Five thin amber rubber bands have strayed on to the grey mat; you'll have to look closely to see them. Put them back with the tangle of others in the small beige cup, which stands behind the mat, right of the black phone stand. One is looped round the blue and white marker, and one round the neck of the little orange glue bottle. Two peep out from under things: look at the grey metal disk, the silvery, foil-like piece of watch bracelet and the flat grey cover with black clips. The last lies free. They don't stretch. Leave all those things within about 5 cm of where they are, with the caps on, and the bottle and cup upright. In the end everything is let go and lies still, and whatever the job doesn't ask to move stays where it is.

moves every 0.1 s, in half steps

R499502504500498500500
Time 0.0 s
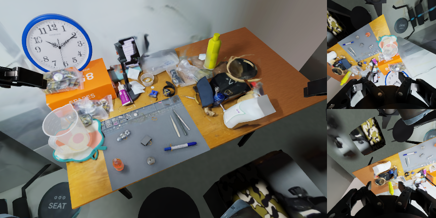C556 R593592319503587548400500505088 L415590330505587549400501507088

R496508520496490499500
R490520545493480499500
R480534575487466497500
R463552609483452495500
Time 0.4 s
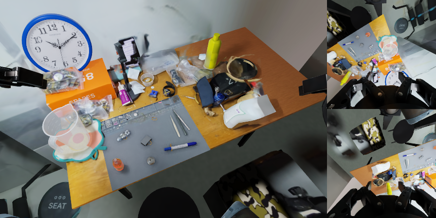C556 R592594323499589546400500498088 L415590330505587549400501507088

R440576642478438492500
R408604669475426489500
R368636690472416486500
R385614649478432489500
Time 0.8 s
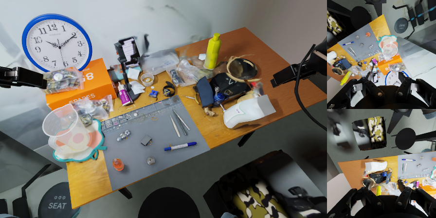C556 R582605342491593535405502470088 L415590330505587549400501507088

R349640655476428487500
R307668650476422485500
R338640619482436487500
R294672614480428483500
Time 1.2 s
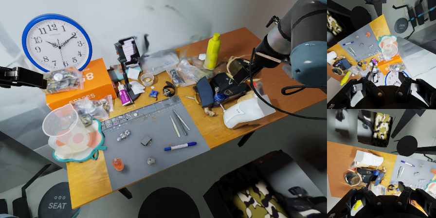C556 R563623360487597523418503442088 L415590330505587549400501507088

R342630580486446488500
R297666575485438484500
R343628552489452488500
R296666545486442485500
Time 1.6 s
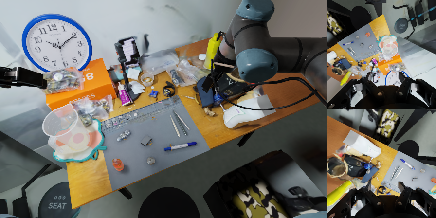C556 R541641369489598513435503424088 L415590330505587549400501507088

R342628529489456488500
R300664516489446485500
R274688497488440484500
R315656493491450486500
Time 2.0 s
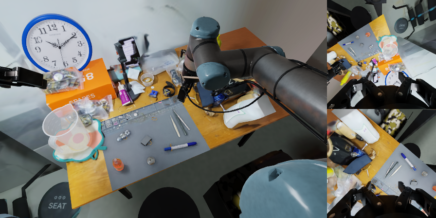C556 R518660371492600506453502412088 L415590330505587549400501507088

R304668478490448484500
R313664464492450485500
R330654458493454486500
R363624460494462489500
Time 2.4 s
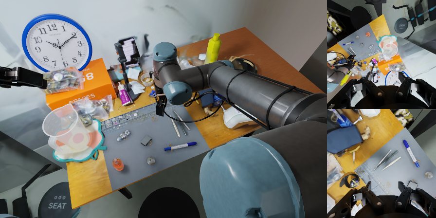C556 R496679368498600501472500404088 L415590330505587549400501507088

R407586472497474492500
R446550482498484496500
R473526492500492497500
R487512497
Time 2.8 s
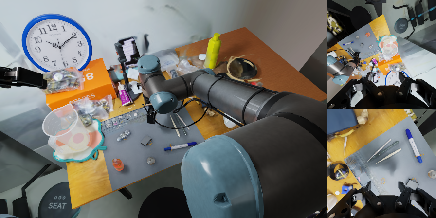C556 R488687365500600500481500402088 L415590330505587549400501507088

R493506499
R496502502
hold
hold
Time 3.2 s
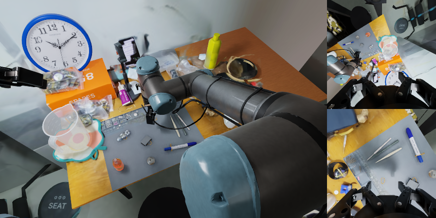C556 R487688365500600500481500402088 L415590330505587549400501507088

hold
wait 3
R500502500500500500488
R502504501500500500488
R502506501500500500470
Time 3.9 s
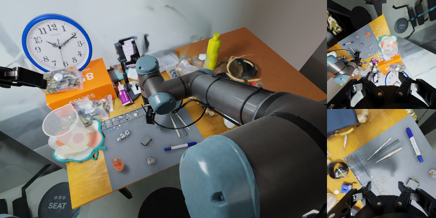C556 R487688365500600500481500402084 L415590330505587549400501507088

R502506501500500500470
R502508501499500502478
R502508501499500502463
R502510501499500502474
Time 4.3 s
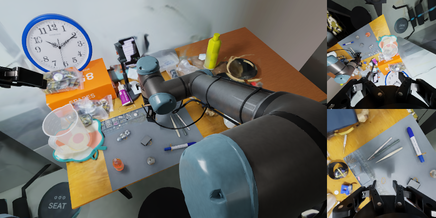C556 R487688365500600500481500402057 L415590330505587549400501507088

R502510501500500500481
R502510501500500500470
R503510500500500500480
R501510498500500500488
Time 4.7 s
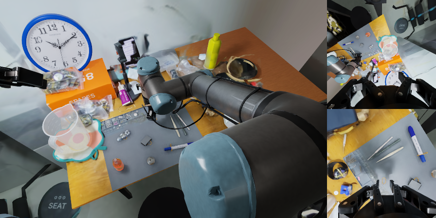C556 R487689366500600500481500402035 L415590330505587549400501507088

R501510498498500499488
R501510498
R501508498
R501508498
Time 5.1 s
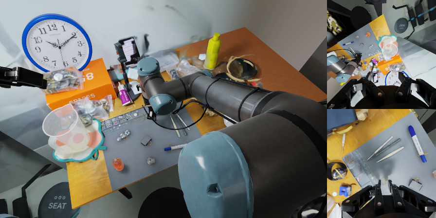C556 R487690365500600500481500402027 L415590330505587549400501507088

R501508498
R501508498
R500508500
R501508498
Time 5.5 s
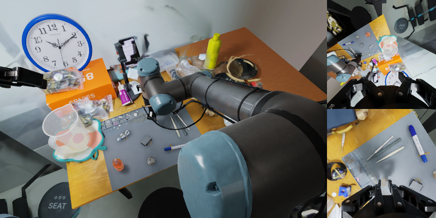C556 R487691366500600500481500402027 L415590330505587549400501507088

R500508497
R500510497
R500510497
R500510497
